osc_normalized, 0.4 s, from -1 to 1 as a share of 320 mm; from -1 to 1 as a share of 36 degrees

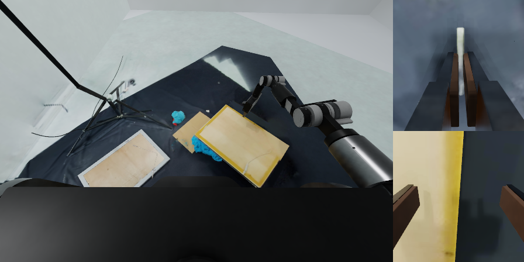R 760 -373 133, 0 0 -100, 77 -64 0, 58. L 100 737 12, 0 -1 -100, 30 -95 1, 3. Base. Camera 136 1 929, 51 0 -86, 0 -100 0

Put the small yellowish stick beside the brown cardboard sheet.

[0.000, 0.000, 0.000, 0.000, 0.000, 0.000, -0.56, 0.001, -0.004, 0.087, -0.006, 0.003, -0.002, 1.00, 0.000, 0.000, 0.000]
